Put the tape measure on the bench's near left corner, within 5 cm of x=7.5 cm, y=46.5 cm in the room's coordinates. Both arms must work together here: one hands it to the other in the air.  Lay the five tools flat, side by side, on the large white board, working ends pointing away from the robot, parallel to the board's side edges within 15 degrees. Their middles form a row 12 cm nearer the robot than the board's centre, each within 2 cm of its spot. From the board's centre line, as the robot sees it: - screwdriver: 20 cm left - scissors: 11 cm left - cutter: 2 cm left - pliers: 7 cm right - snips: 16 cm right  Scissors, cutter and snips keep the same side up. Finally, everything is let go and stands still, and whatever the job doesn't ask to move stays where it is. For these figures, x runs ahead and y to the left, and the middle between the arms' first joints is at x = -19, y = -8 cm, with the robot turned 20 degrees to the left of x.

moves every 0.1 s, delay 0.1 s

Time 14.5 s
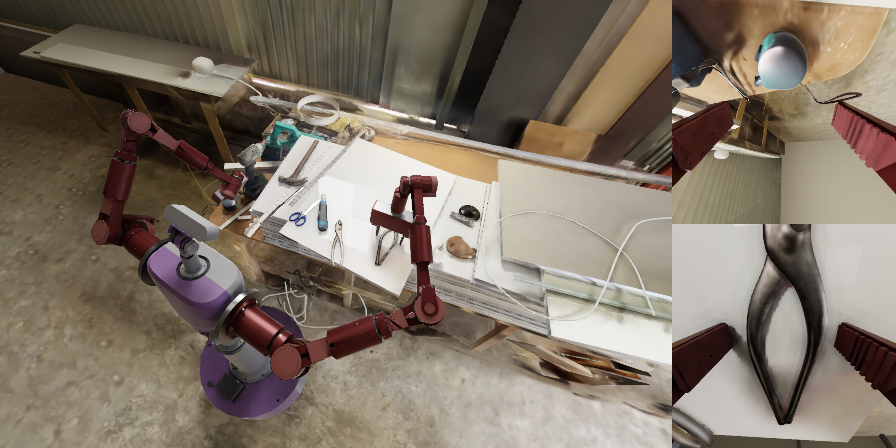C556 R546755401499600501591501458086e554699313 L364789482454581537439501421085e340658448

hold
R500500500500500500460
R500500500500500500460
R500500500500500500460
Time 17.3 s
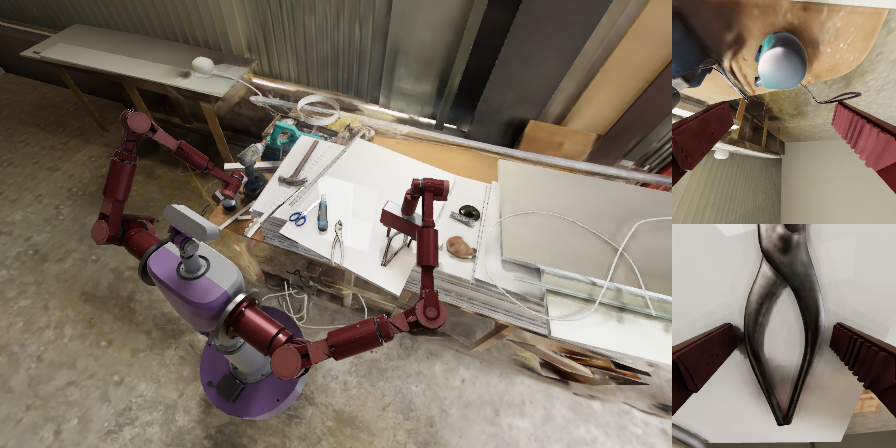C556 R555755399501600501585500447078e554699310 L364789482454581537439501421085e340658448

hold
R500495500
R500490500
R493481500500498500500
R484473499500496500500
R468474498500491500500
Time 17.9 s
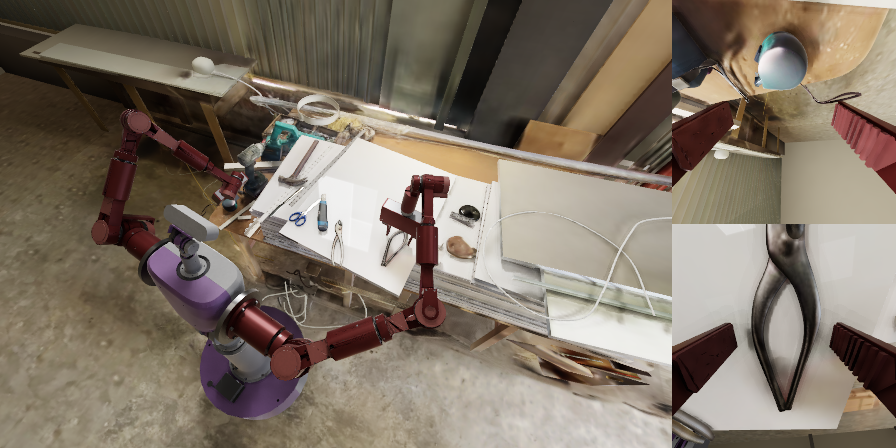C556 R553749398501600500586499449078e553697311 L364789482454581537439501421085e340658448

R455477498500488500500
R445483497500486500500
R439489496500484500500
R437490496500484500500
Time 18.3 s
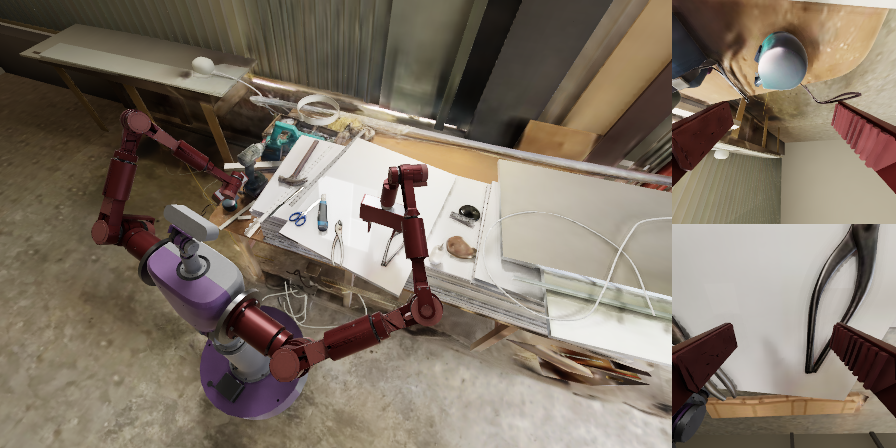C556 R533741397500600500594500465078e550692313 L364789482454581537439501421085e340658448

R437490496500484500500e487482511
R443491497499485500500e486481512
R447491497499487500500
R463494498500491500500
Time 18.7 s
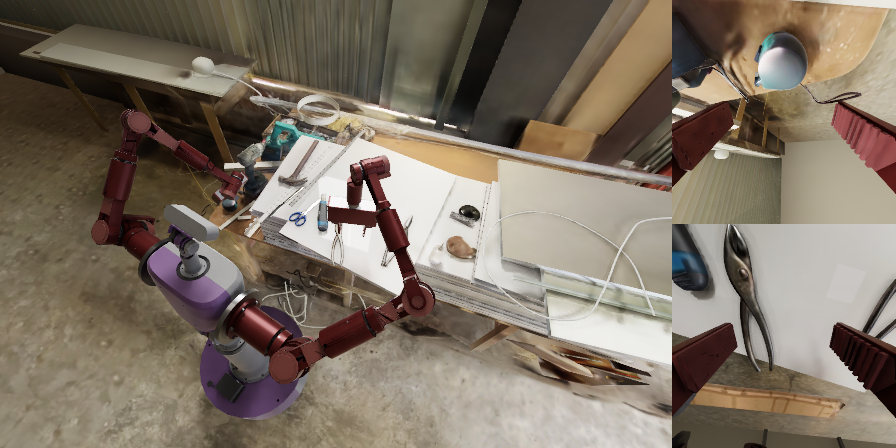C556 R507736395500600499599500488078e546686318 L364789482454581537439501421085e340658448

R476497499500493500500
R489498499500497500500
R498500500
hold
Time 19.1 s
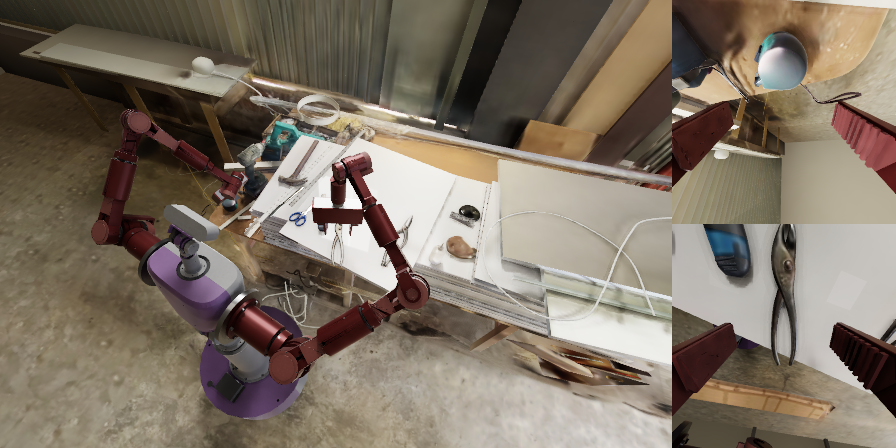C556 R497735395500600499600500496078e543684322 L364789482454581537439501421085e340658448

hold
R500509500500500500482
R500519500501500500482
R501531500
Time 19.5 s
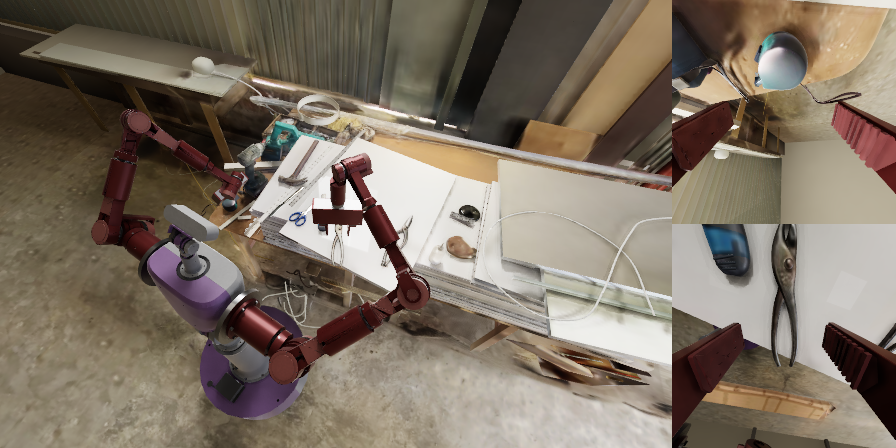C556 R497737394500600500600500496063e544685321 L364789482454581537439501421085e340658448

R501539500
R501534500
R500526500500499501500
R500515499
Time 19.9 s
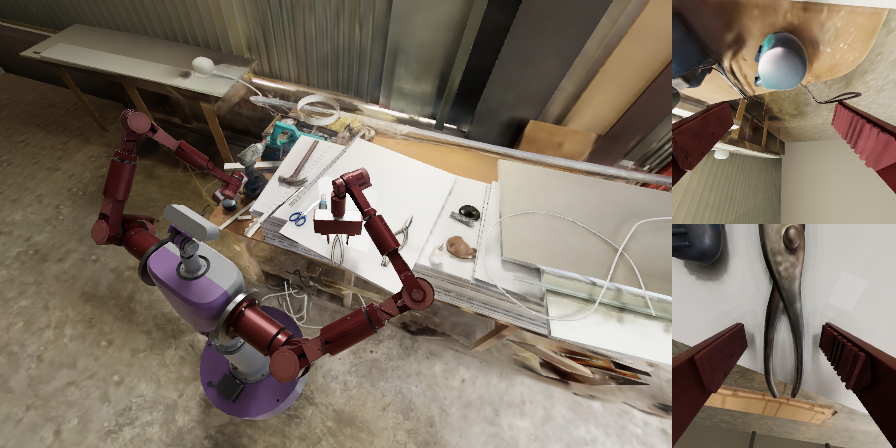C556 R497752395500600500600500496061e547690320 L364789482454581537439501421085e340658448

R500507499e500498498
R500503500e499496499
hold
hold
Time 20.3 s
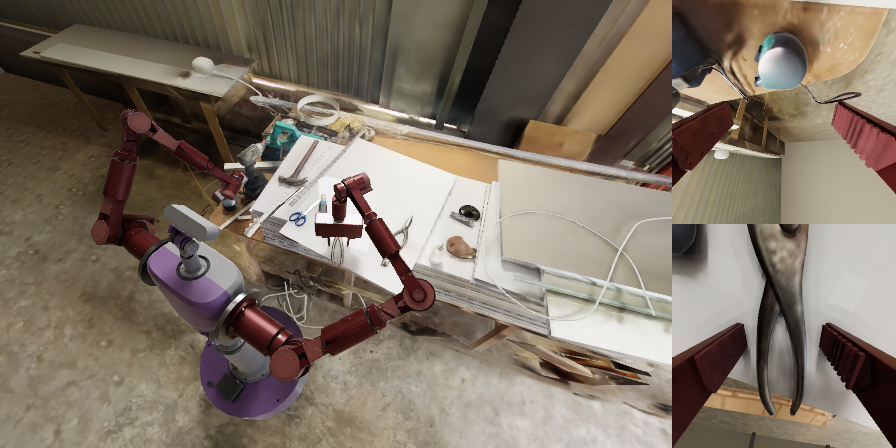C556 R498755394499600500600501496061e548691320 L364789482454581537439501421085e340658448

hold
R500500500500500500460
R500500500500500500460
R500500500500500500461
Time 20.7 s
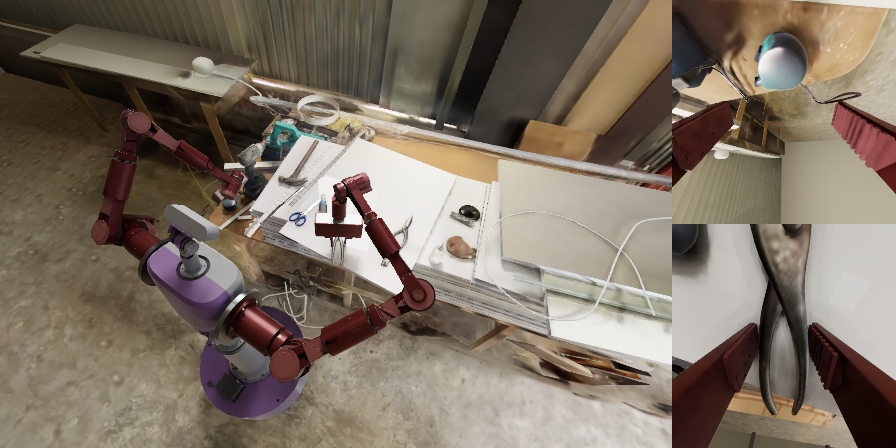C556 R498755394499600500600501496039e548691320 L364789482454581537439501421085e340658448

R500500500500500500461
R500500500500500500461
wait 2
R500496500
R500492500
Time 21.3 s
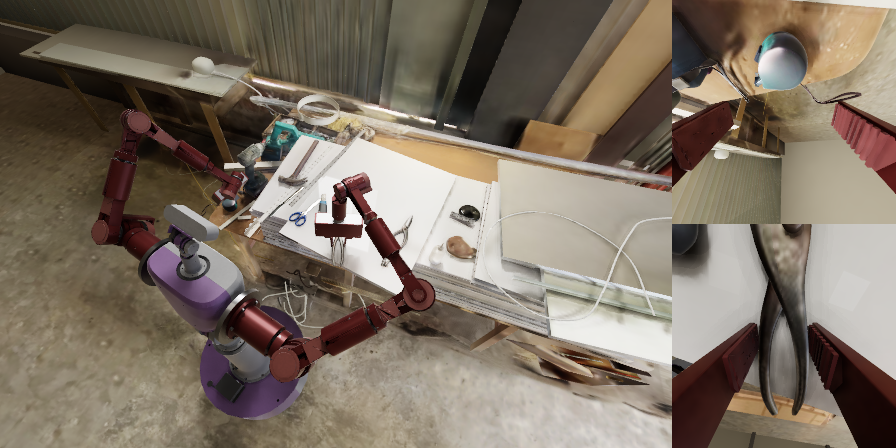C556 R498755394499600500600501496039e548690320 L364789482454581537439501421085e340658448

R509487504500504500490
R518483507500507500490
R534486513500513500490
R547491519500519500490
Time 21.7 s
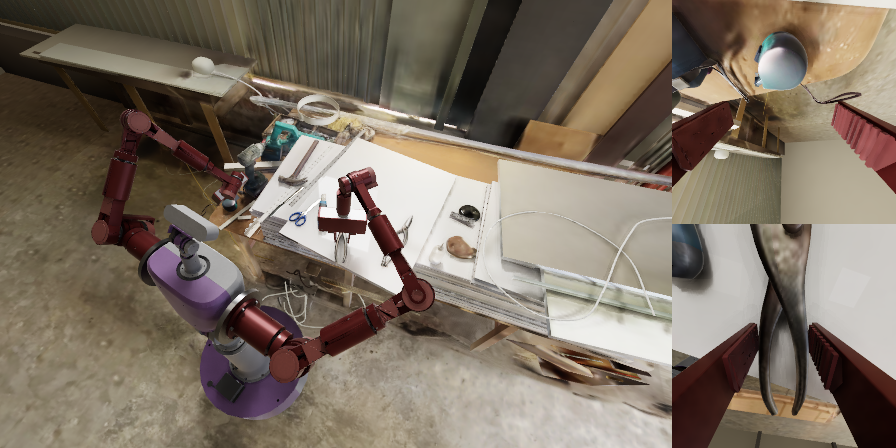C556 R503749397499600500599501488039e547689319 L364789482454581537439501421085e340658448

R555496521500522499490
R558500522499523500490
R549507519499519500490
R537513515500515500490e498500505
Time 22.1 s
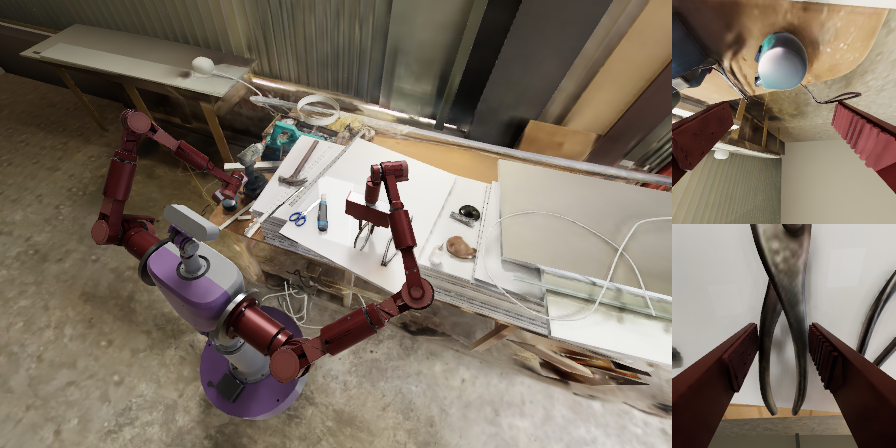C556 R527748406500600500590500457039e547690320 L364789482454581537439501421085e340658448

R522514509500509500490e500500501
R511516503500504500490
R504511501
R501506500
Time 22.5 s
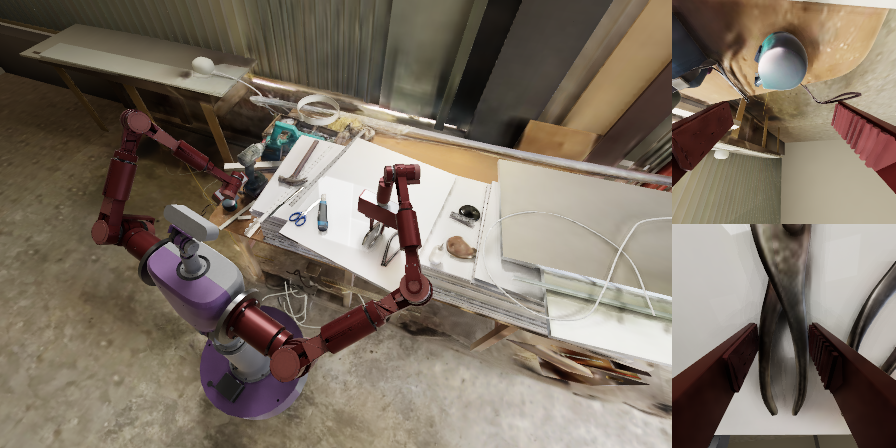C556 R535754410500600500585500447039e548691321 L364789482454581537439501421085e340658448

R500503500
hold
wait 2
R500500500500500500516
R500500500500500500516
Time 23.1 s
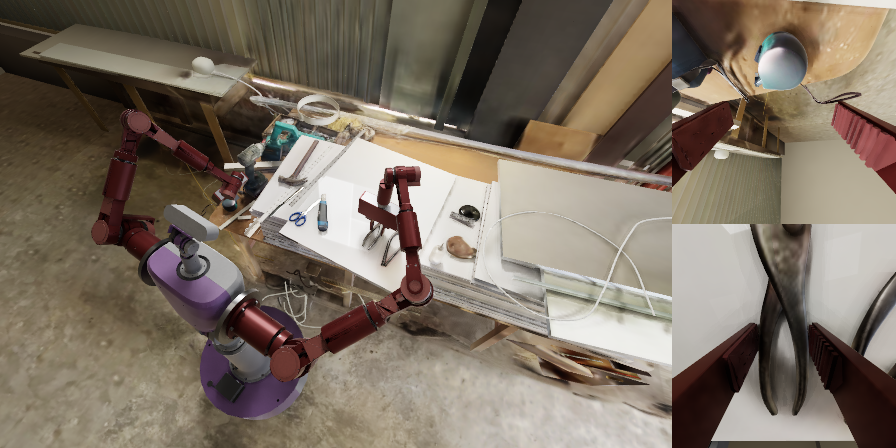C556 R535755410499600500585500447041e548692321 L364789482454581537439501421085e340658448

R500500500500500500512
hold
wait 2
R500495500
R500491500
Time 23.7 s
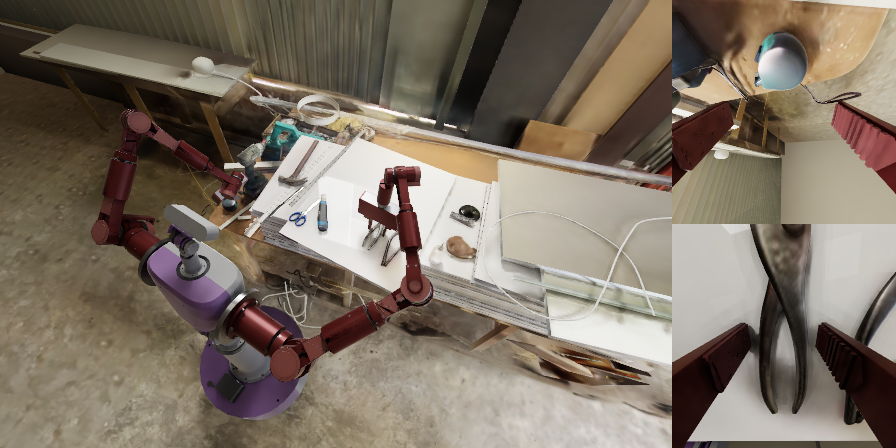C556 R535755410499600500585500447054e548692321 L364789482454581537439501421085e340658448

R494481503500498499500
R488473505500496499500
R473474511500493500500
R461477516500490500500
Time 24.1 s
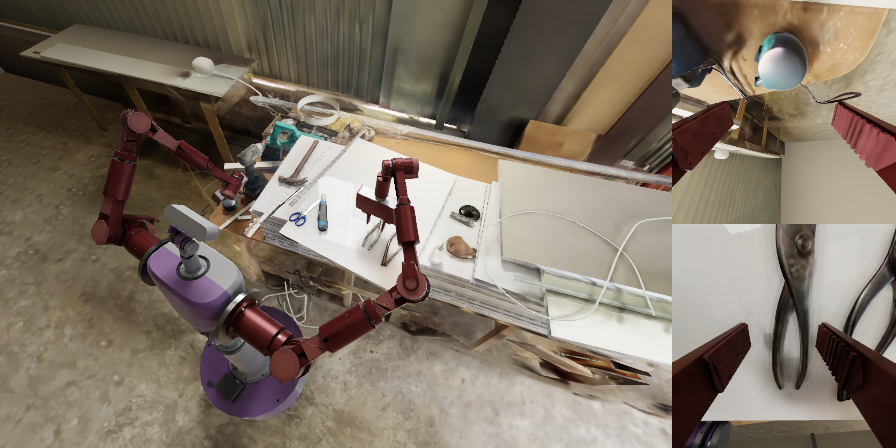C556 R532746411500600500587500450054e545688324 L364789482454581537439501421085e340658448

R450483519500486500500
R443489522500484500500
R442491522500485500500
R442491522500485500500
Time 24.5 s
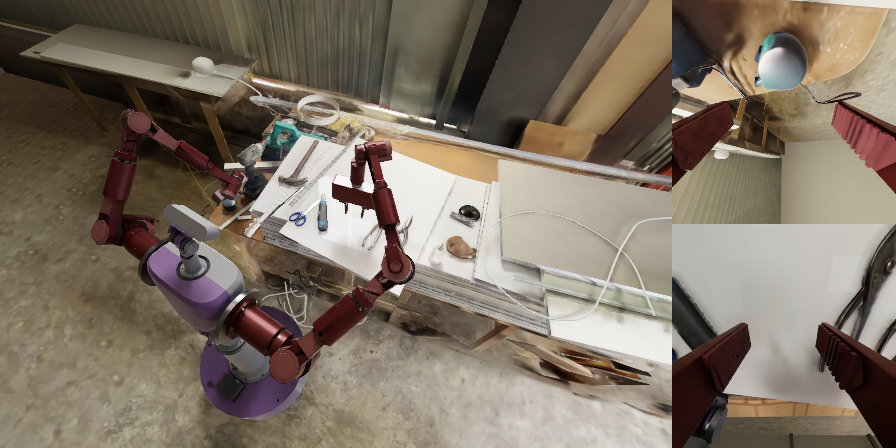C556 R510739420500600500595500469054e536684335 L364789482454581537439501421085e340658448

R447492520500486500500e468488528
R451492519500487499500e467489525
R465494514500490499500
R477497509500494500500
